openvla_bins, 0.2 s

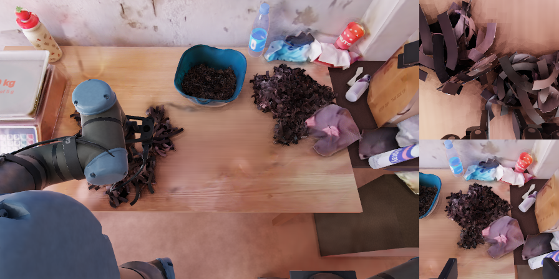R 337 -120 413, -1 -8 100, 100 -1 1, 88. L -228 48 791, 0 43 90, 0 90 -43, 27. Camera 753, 0 -43 -90

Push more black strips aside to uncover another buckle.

128 128 128 128 128 128 255 109 127 128 128 128 128 81
